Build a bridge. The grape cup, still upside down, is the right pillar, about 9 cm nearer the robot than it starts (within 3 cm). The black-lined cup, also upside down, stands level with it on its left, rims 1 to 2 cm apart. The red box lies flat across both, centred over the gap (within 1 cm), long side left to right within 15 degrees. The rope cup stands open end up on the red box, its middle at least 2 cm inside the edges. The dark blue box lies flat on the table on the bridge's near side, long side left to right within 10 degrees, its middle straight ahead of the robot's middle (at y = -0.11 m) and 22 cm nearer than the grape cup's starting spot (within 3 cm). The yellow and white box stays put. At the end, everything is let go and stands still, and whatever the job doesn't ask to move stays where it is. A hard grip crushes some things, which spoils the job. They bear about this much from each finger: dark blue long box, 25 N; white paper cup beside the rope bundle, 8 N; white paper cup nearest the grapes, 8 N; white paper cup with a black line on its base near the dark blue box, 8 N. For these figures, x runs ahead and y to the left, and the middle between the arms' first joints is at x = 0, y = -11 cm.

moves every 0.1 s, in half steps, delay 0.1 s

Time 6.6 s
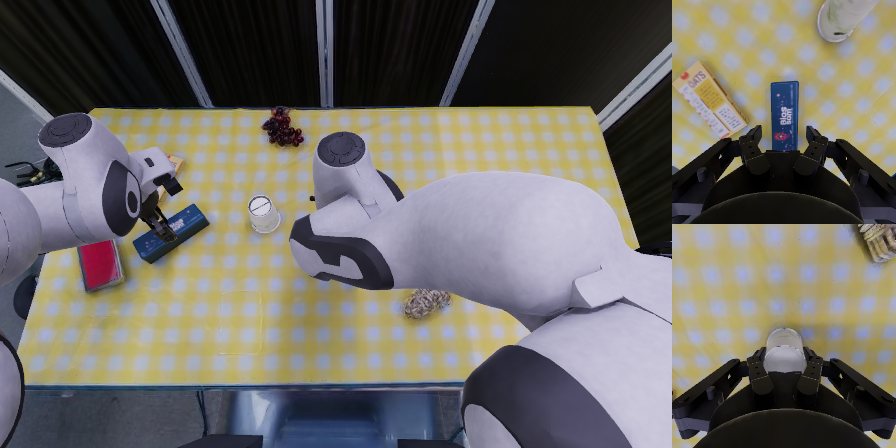C567 R500699329500600500499500400058e544561251 L406692331499600500563500422070e427554244

R502470389
R502476372
R505482367
R508492395
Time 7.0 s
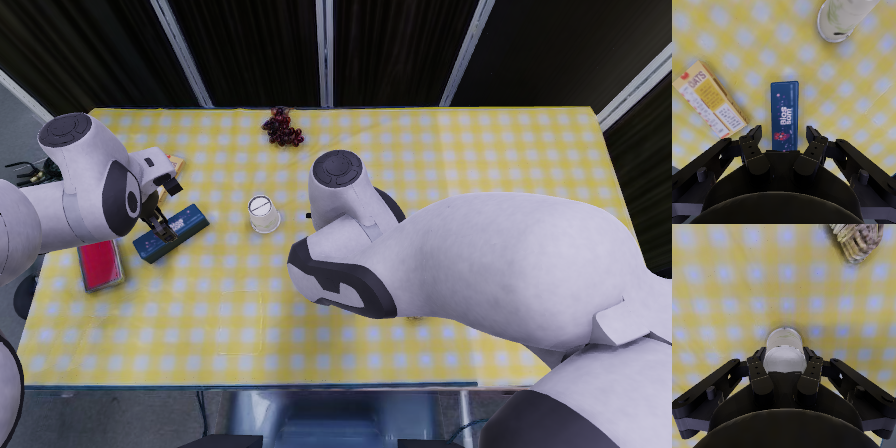C567 R499698318501600500500500400058e544557246 L406692331499600500563500422070e427554244

R510500422
R510504453
R507504471
R507500481
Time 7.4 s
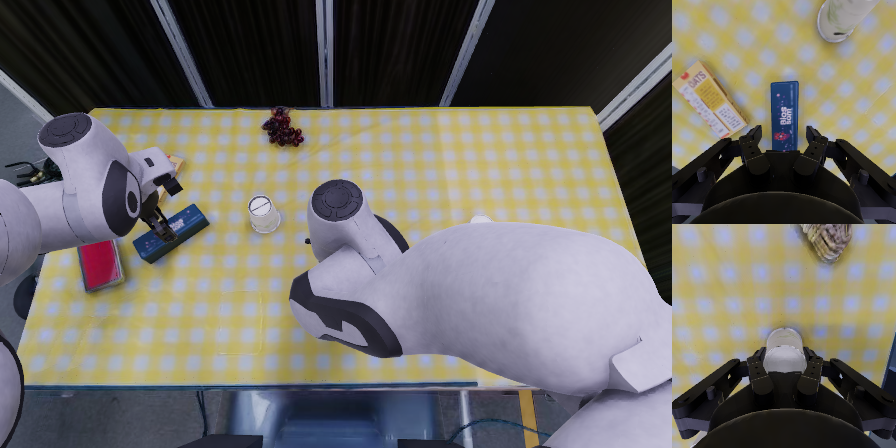C567 R499699308501600500500500400058e544554241 L406692331499600500563500422070e427554244

R504496485
R505496487
R505494487
R505494487
R505494489
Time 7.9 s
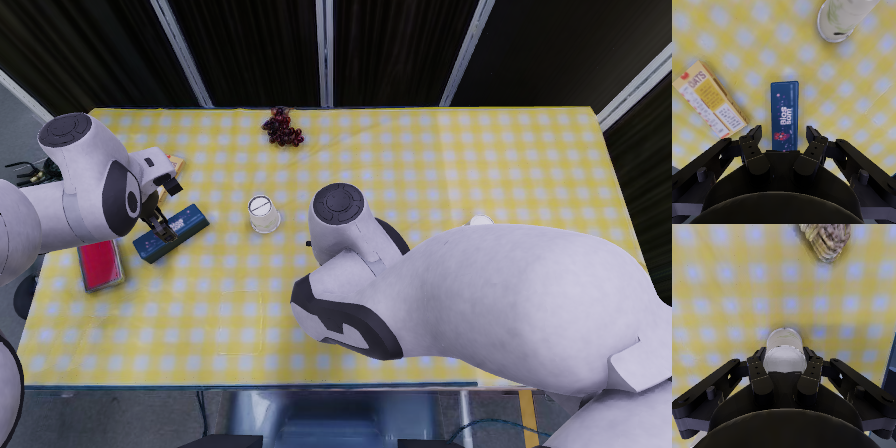C567 R499699307501600500500500400058e545554241 L406692331499600500563500422070e427554244

R504494491
R501494494
R501494496
hold
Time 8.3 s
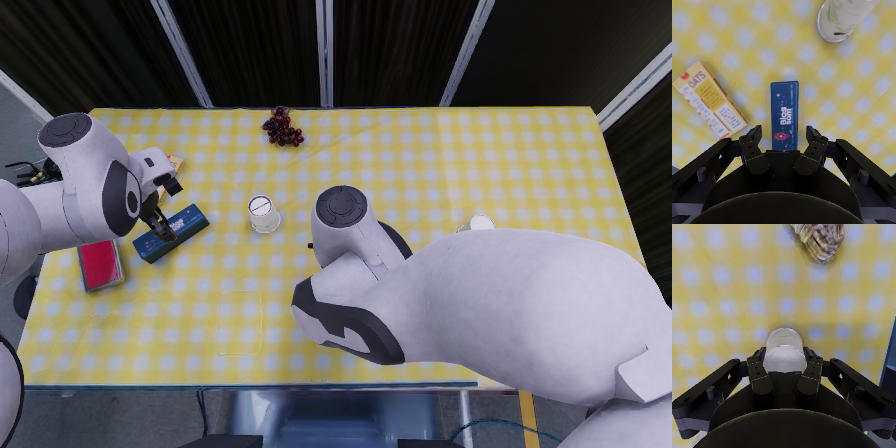C567 R500699306500600500498500400058e545553240 L406692331499600500563500422070e427554244

hold
hold
hold
hold
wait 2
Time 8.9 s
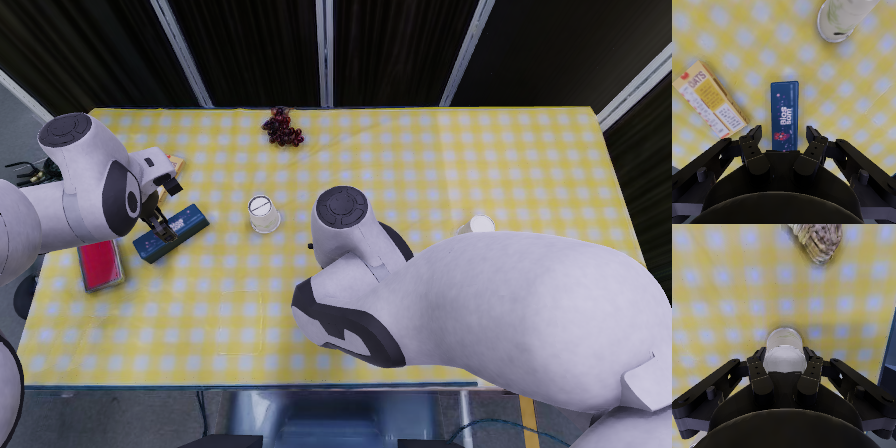C567 R500698306500600500498500400058e545553239 L406692331499600500563500422070e427554244

hold
hold
hold
hold
